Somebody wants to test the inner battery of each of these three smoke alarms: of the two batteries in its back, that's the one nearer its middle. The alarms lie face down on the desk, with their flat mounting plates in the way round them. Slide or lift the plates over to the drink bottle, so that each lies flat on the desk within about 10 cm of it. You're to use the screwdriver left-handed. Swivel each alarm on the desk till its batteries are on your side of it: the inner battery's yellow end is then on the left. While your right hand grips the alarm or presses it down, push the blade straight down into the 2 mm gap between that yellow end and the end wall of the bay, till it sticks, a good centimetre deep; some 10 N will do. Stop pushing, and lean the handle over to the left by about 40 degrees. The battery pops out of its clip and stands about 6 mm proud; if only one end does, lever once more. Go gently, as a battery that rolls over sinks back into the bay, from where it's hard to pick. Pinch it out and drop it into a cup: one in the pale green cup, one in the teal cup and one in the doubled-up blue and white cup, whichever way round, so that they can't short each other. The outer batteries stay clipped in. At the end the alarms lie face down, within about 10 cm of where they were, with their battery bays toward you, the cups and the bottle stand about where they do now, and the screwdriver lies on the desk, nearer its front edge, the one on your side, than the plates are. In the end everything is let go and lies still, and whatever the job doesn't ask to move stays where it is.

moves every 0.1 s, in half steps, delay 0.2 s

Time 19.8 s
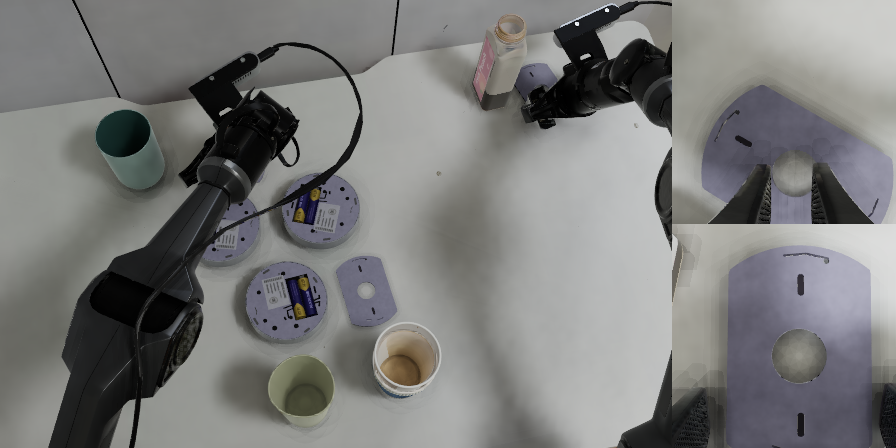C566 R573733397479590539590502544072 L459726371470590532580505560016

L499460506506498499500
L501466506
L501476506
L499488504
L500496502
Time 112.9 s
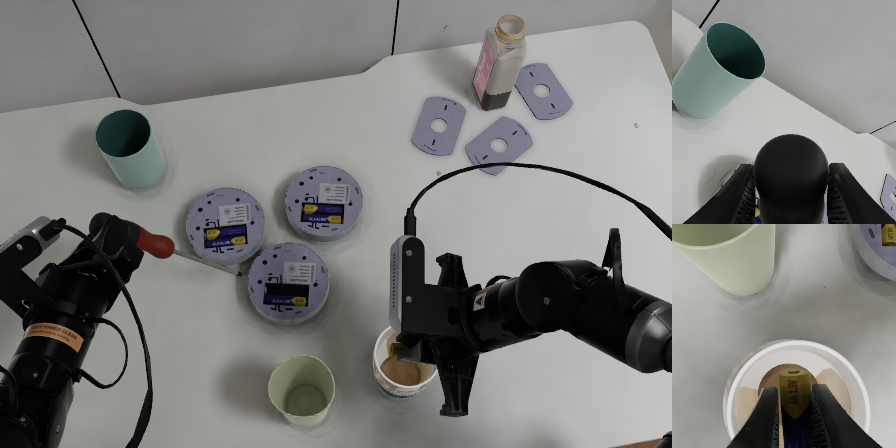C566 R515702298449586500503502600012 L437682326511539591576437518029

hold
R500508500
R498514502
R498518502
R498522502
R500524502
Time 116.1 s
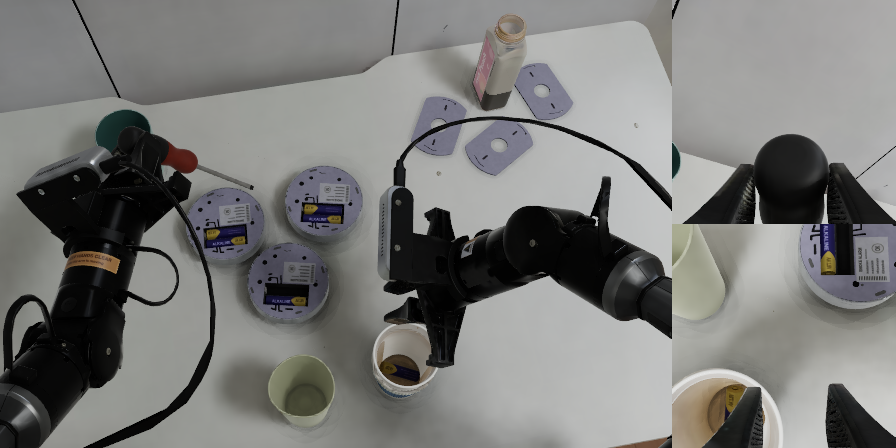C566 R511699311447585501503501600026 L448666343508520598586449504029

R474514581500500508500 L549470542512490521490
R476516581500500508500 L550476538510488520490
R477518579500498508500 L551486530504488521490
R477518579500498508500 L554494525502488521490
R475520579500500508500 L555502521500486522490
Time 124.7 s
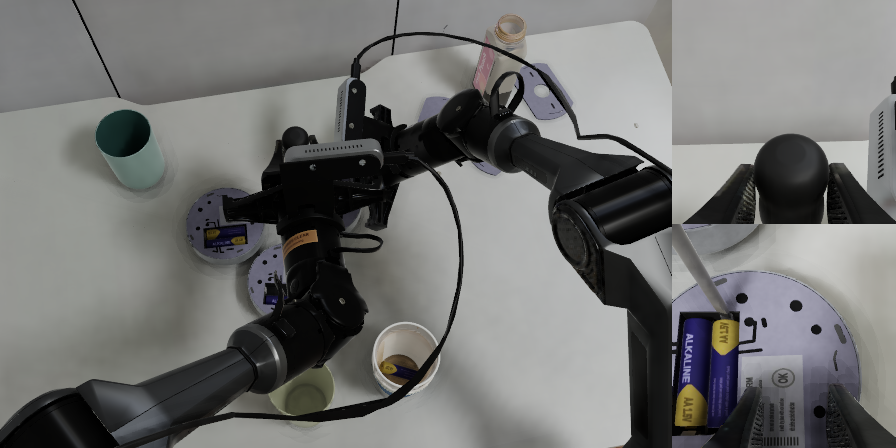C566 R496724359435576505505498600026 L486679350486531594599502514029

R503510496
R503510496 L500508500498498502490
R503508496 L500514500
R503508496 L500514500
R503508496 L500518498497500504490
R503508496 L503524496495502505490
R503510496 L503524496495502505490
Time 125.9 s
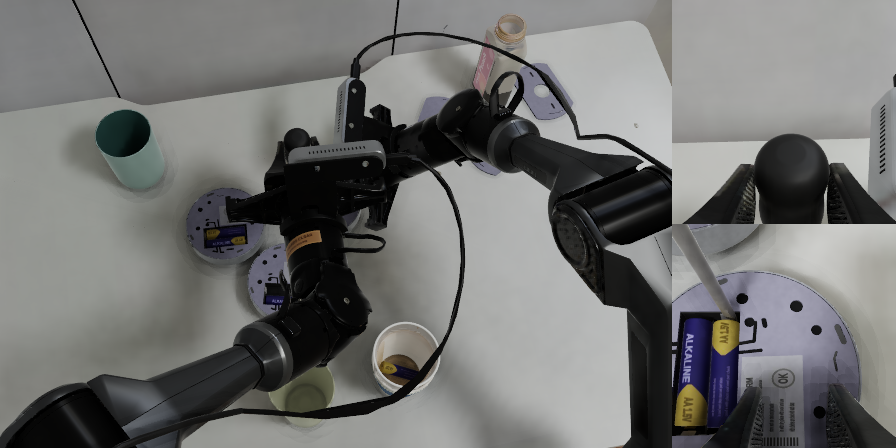C566 R496724359435576505505498600026 L486681350485530594599504515029

R503508496 L501526494493500505490
R503508496 L501526494493500503490
R503508496 L501526494493500503490
R503508496 L501522494493502503490
R503508496 L501520494495502503490
R503508496 L501520494
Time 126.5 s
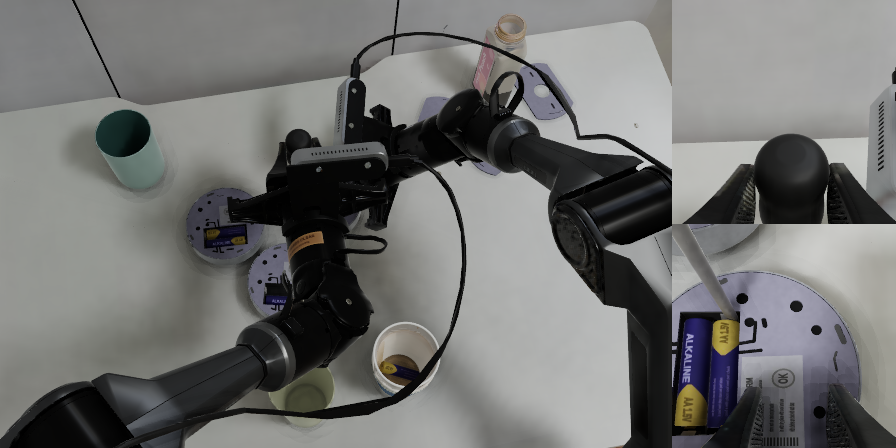C566 R496724359435576505505498600026 L486682350485530594599504515029

R503508496 L501518494
R503508496 L501516496
R503508496 L499514496
R503510496 L499512496
R503508496 L498508498
R503508496 L498506498
R503510496 L498506500
R503508496 L498506500
R503508496 L498504500
R503508496 L498504500
R503510496 L498504500
R503508496
R503508496
R503510496
R503508496
R503508496
R503508496 L488500500499498494490
R503508496 L477498502498498487490
R503510496 L467496504498498479490
R503510496 L460494505499500473490
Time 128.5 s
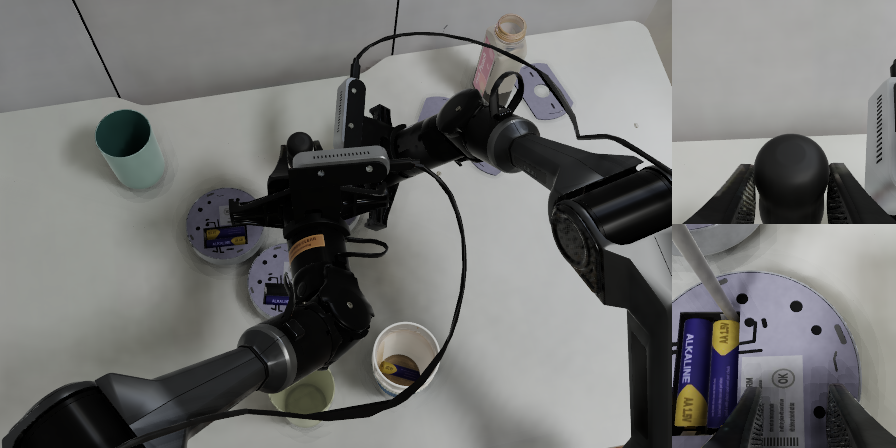C566 R496724359435576505505498600026 L486682350485530594599504514029

R503510494 L456492506499500471490
R505510495 L456492506500500469490
R505510495 L458492506500500469490
R507512495 L458492506500500469490
R507512495 L460492505502500470490
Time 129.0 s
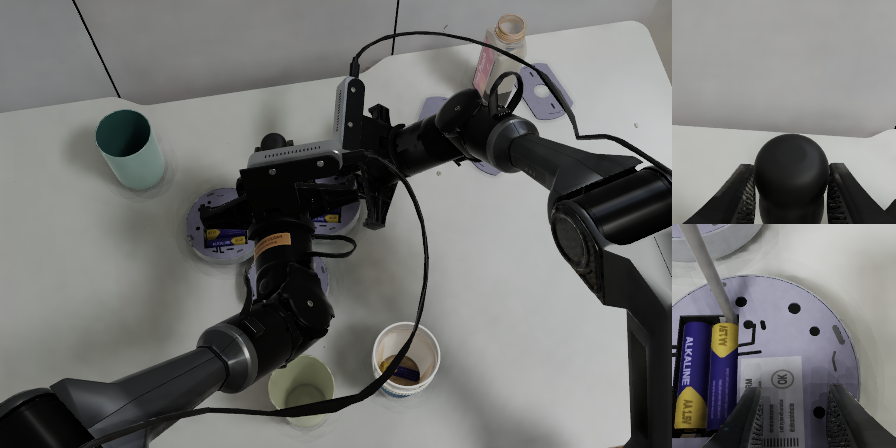C566 R495724359434575505506498600026 L479683350489533594598488515029

R509512496 L462492505502500470490
R511514496 L464492505501502472490
R511516494 L468494508501502472490
R513516494 L470494509503504472490
R513516494 L472494507503504474490
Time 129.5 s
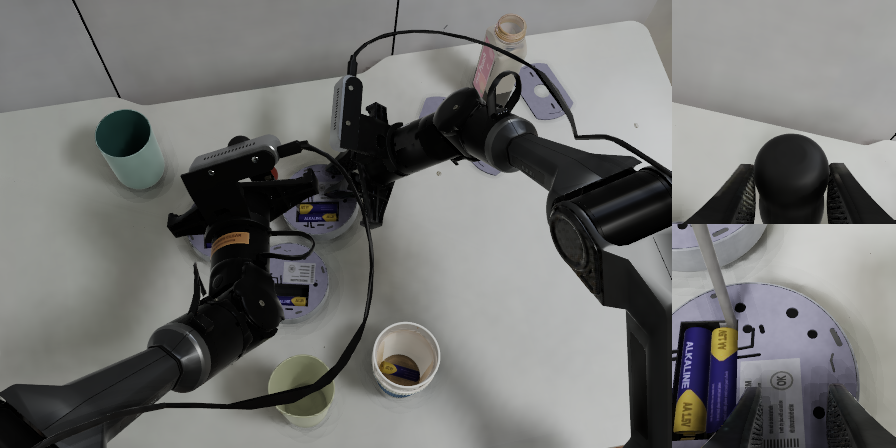C566 R494723359434575505506498600026 L470685350494536593594469518029

R513518494 L470498509501504472490
R515518495 L470502509501504472490
R518520493497500495500 L480498506502506480490
R520522494497500493500 L487496506501506482490
R520524492497500493500 L491496506501506484490
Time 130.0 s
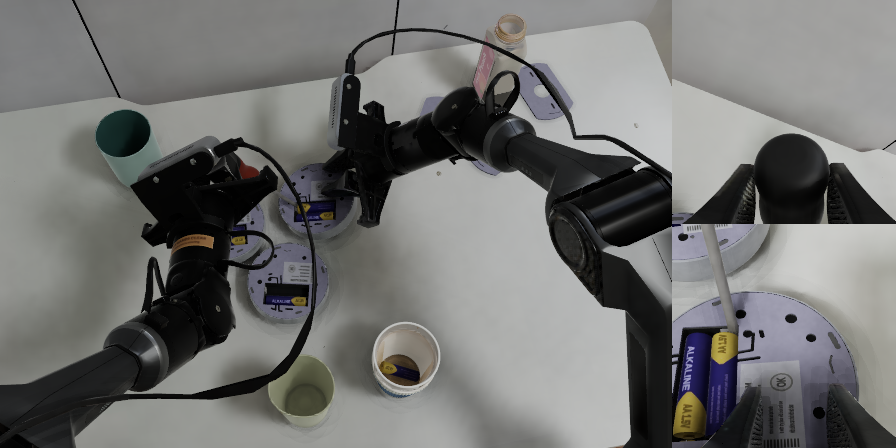C566 R493722359433574506506497600026 L462688350499537593586453520029

R520524492497500493500 L491496506501506482490
R522526492497500493500 L495492505503508486490
R524526492497498493500 L499490506502508488490
R524528492498498491500 L499490506502508488490
R526528493496500491500 L499490506502508488490
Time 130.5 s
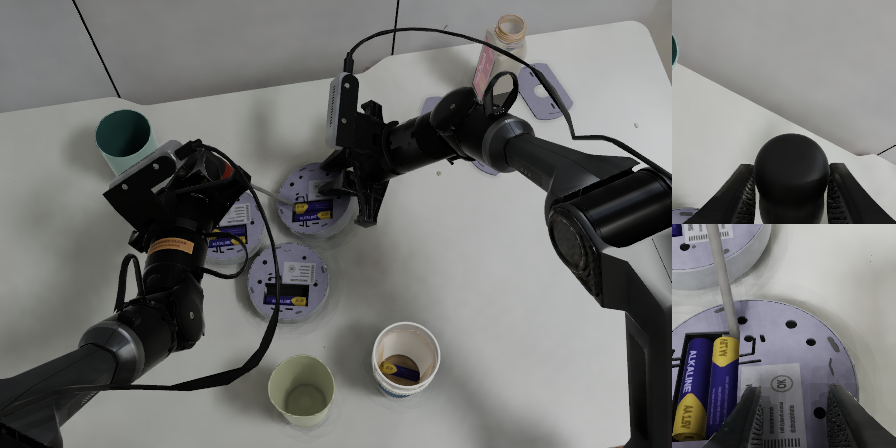C566 R492721359432573506506497600026 L457691350502538593579443521029

R526528493496500491500 L501490506504508489490
R526528493496500491500 L505486507503508493490
R526528493496500491500 L511482506505508497490
R526526493498500491500 L515480507506508503490
R519514497 L513476507506510509490
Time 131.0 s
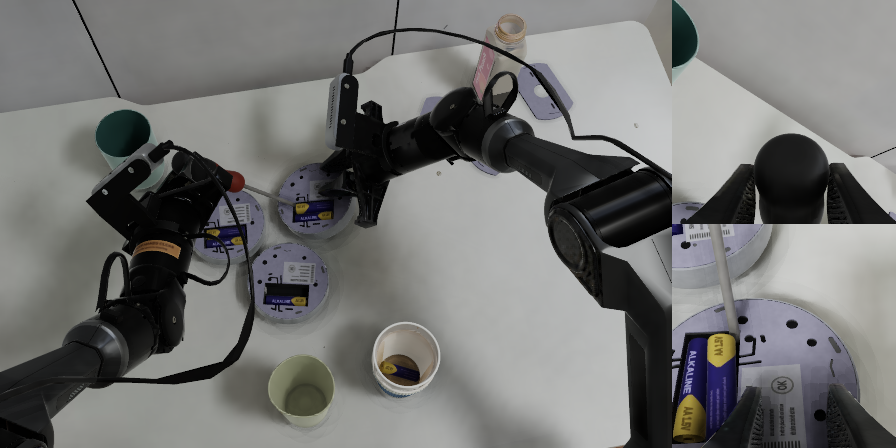C566 R493723359433574505505498600026 L454693350505539592573435523029

R516508499 L510470510508510512490
R515508499 L508470510508510512490
R516508499 L508470510508508510490
R516508499 L504474509507506507490
R515508499 L501480506506504503490
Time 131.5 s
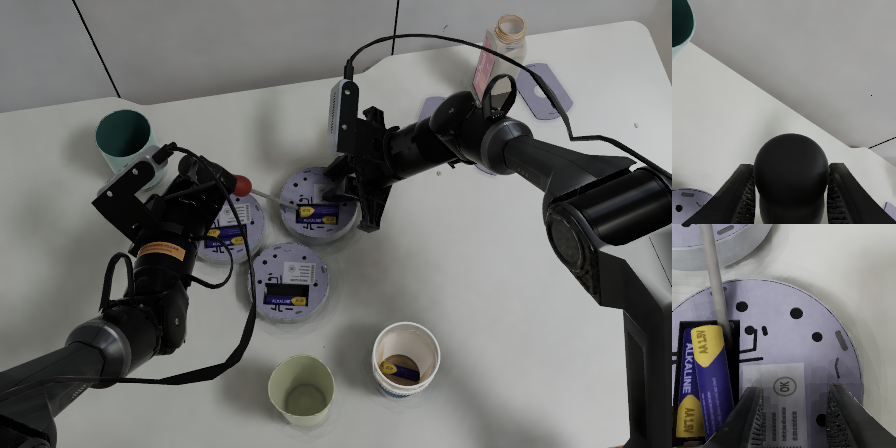C566 R493724358434575505505498600026 L456694350507540591573436522029

R515508499 L499484506
R516508499 L497486506
R516508499 L495488505
R516508499 L495488505
R516508499 L495490503
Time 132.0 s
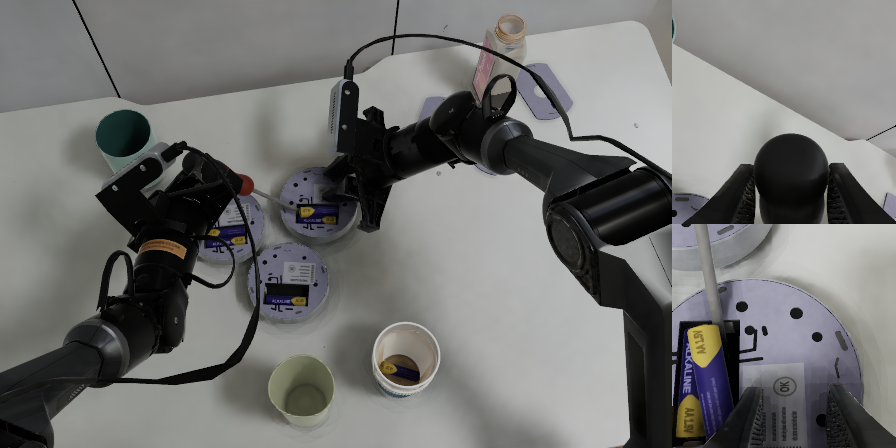C566 R493724358434575505505498600026 L457693350510540591577438519029

R516508499 L495490503
R515508499 L497490504
R515508499 L497490504
R516508499 L497492504
R516508499 L497492504
R516508499 L500492502
R515508499 L500494502
R515508499 L502494502
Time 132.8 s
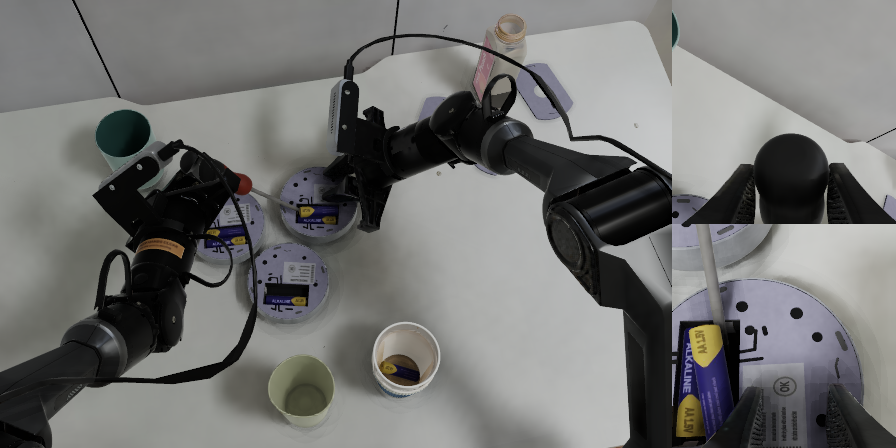C566 R493724358434575505505498600026 L456693350509540591576438519029

R516508499 L502494502
R516508499 L502494502
R515506499 L502496502
R515506499 L502496502
R515508499 L502496500
R513508498
R513508498
R513508498
R513508498
R514508501
R512508500
R513508498
R513504498
R514500501
R513496498
R513492498
R512490500
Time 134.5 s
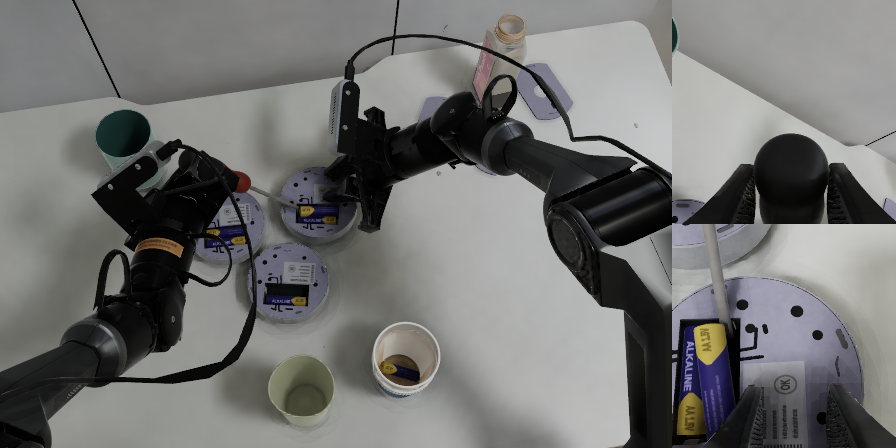C566 R494724358435575505506498600026 L456692350509539592576438519029

R510486500
R510476502
R509468504
R507448505
R503426505
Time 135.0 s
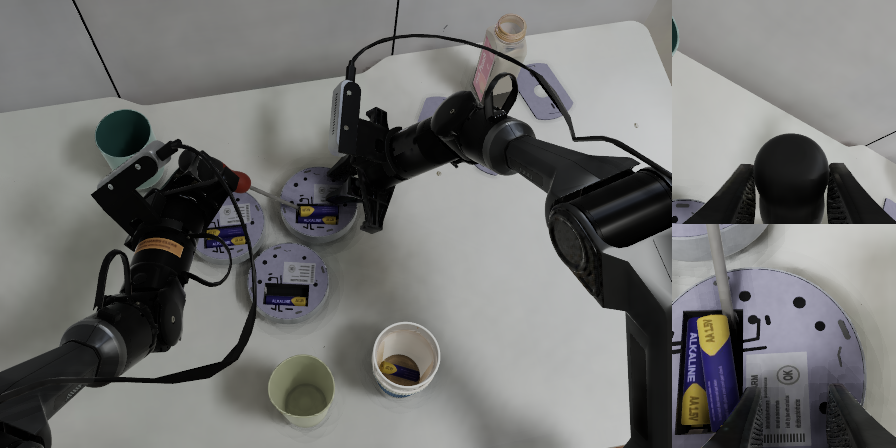C566 R495724358436577505506499600026 L456692350509539592576438519029

R499410506
R493396507502500509500
R486406508504500511500
R485420505504500509500
R482444497504500501500
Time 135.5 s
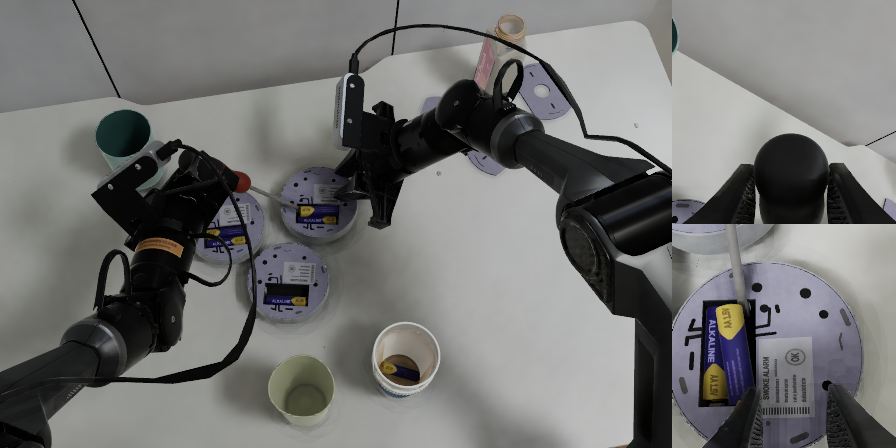C566 R497719357439579503505500600026 L456692350509539592576438519029

R480458490501500492500
R474464487500500488500
R474462489502498488500
R475462491502500490500
R480462496
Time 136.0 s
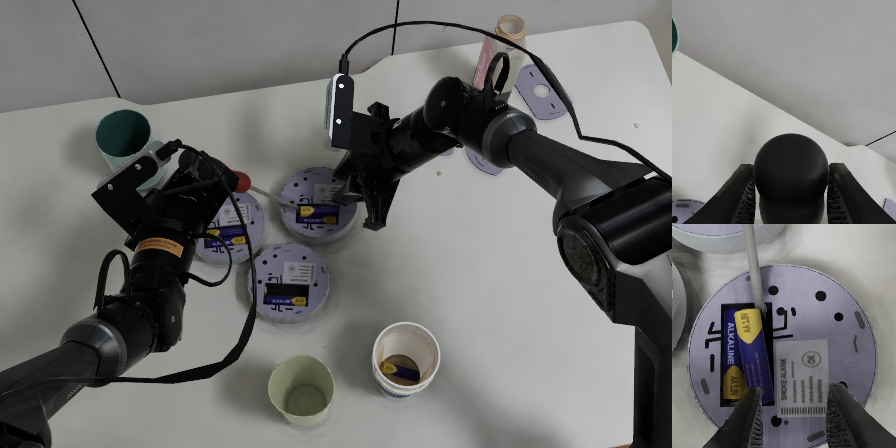C566 R496718354446584501505502600026 L456692350509539592576438519029

R482464497500500498500
R481466494500500498500
R479468492501500496500
R477470492501500494500
R480468496
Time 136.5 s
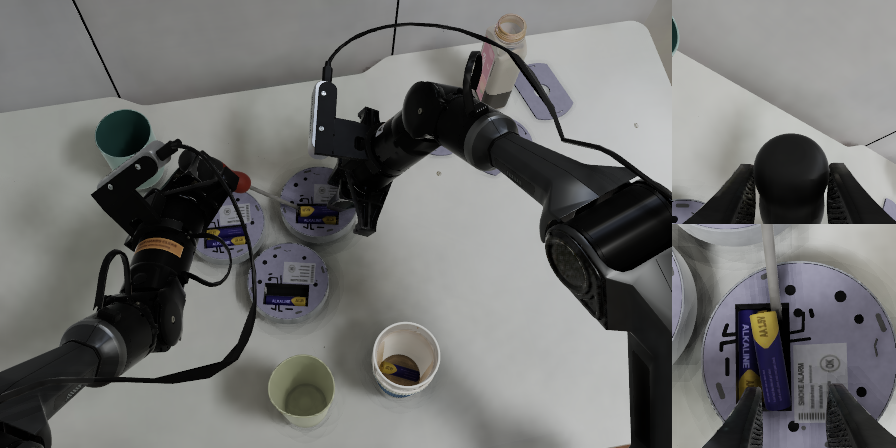C566 R495719352453588500504502600026 L456692350509539592576438519029

R484464501
R485460505503500507500
R485460505503500507500
R485460505503500507500
R485460505503500507500
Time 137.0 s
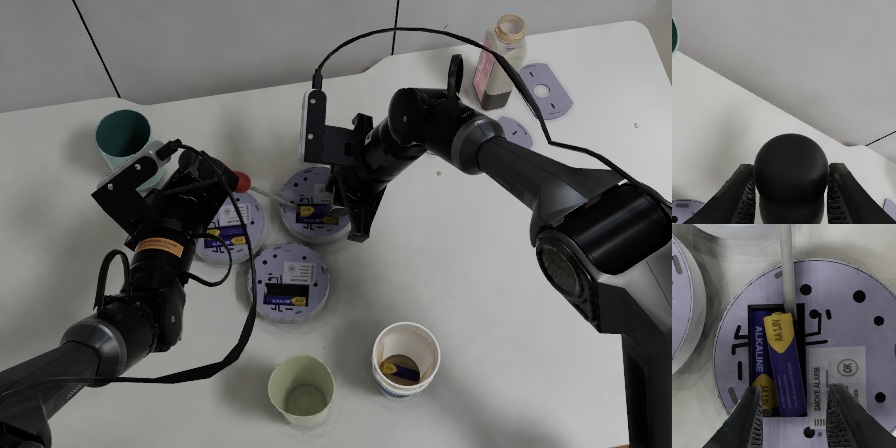C566 R494720351458591499504503600026 L456692350509539592576438519029

R487464506503500507500
R491472502503500507500
R494480501
R496490501
hold
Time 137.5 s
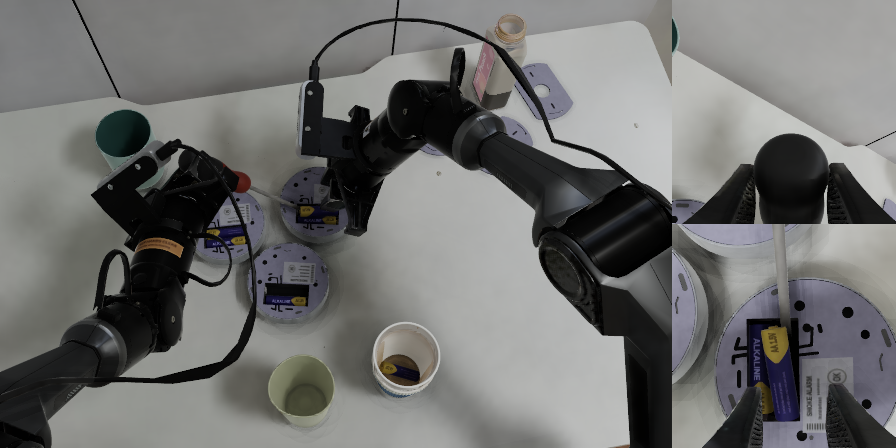C566 R493716351456590500504502600026 L456692350509539592576438519029

hold
hold
R483524493
R464546487504498499500
R466544485
R479542492
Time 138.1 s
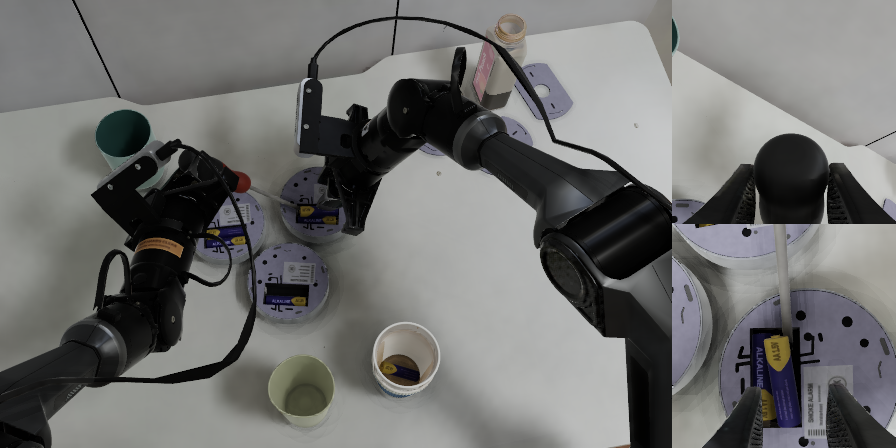C566 R491716351455589500504502600026 L456692350509539592576438519029

R496536497
R502532502
R504534501
R504528501
R504522501
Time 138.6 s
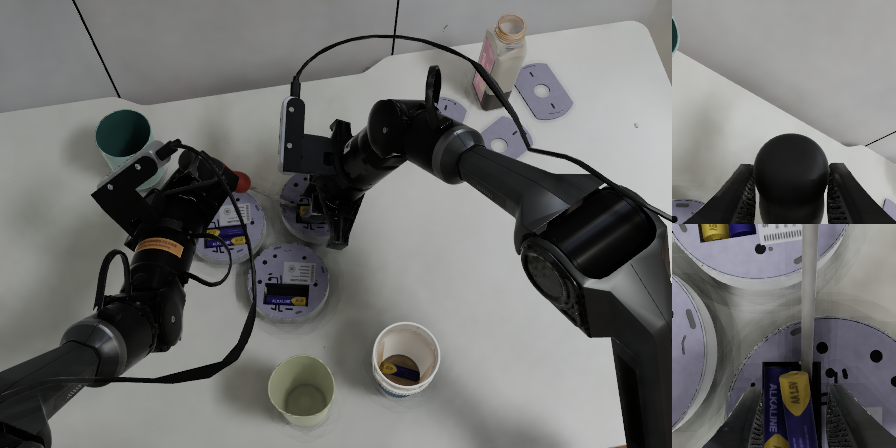C566 R487721349455589501502501600026 L456692350509539592576438519029

R504516501
R504516501
R504512501
R502508500
hold
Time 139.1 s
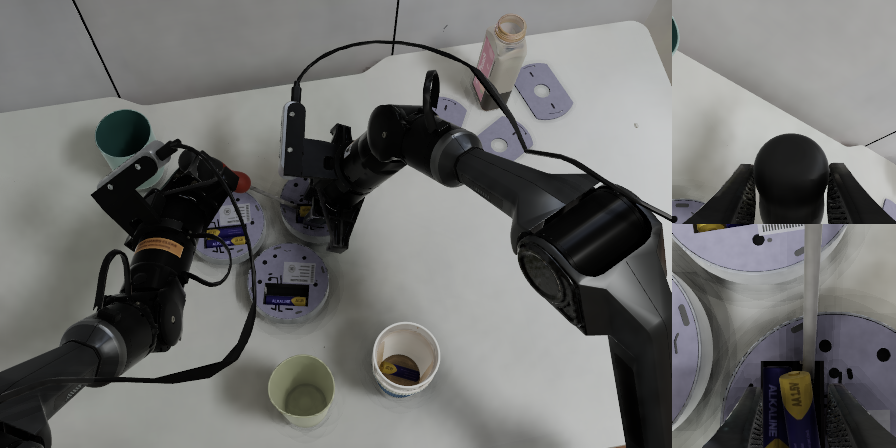C566 R488724349455589501503501600026 L456692350509539592576438519029

R500500502500500500481
R500500500500500500481
R500500502500500500492
R500500500500500500494
R500500500500500500494
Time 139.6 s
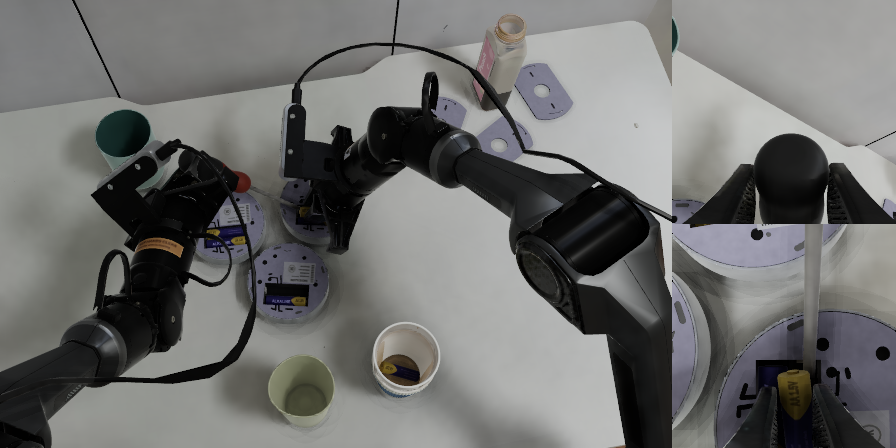C566 R488725349455589501503501600014 L456692350509539592576438519029

R502500500500500500494
R500492500 L494492501
R500484500 L487486502
R500464500 L485482501
R500446500 L485482501
R500450502 L492488500
R500464502 L488484500
R500480500 L485478501
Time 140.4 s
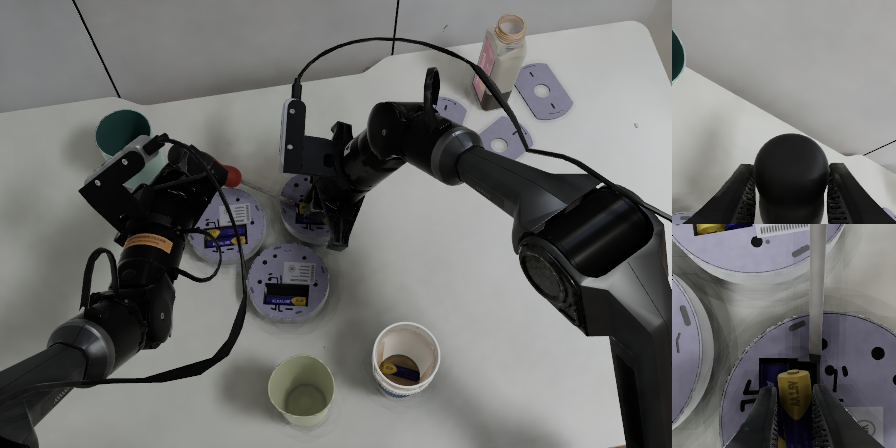C566 R488721349455589501503501600013 L453689351508538592576437519029

R502486500 L484476501
R500486500 L491482502
R500486500 L493484503
R500488502 L495484503
R500490502 L493482503
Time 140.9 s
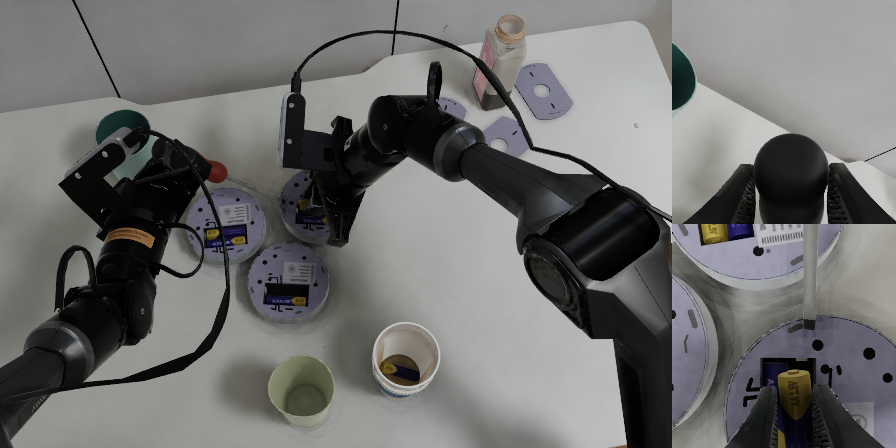C566 R488719349455589501503501600013 L450686351508539592576438520029

R500494502 L493480505
R500498500 L493480505
L493482503
L498488502
L502492502
